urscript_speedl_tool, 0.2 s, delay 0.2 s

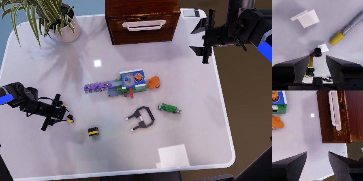R 206 485 357, -36 80 48, 6 -50 87, 46. L -365 726 103, 49 86 -12, 26 -1 97, 40. Camera 759, -2 95 30, 100 2 0

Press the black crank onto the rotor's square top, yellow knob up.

speedl(in_tool([0.000, 0.000, 0.000, 0.00, 0.00, 0.00]), a=5) # right
rq_move(125) # right
speedl(in_tool([-0.001, -0.002, 0.022, 0.00, 0.00, 0.00]), a=5) # left
rq_move(140) # left
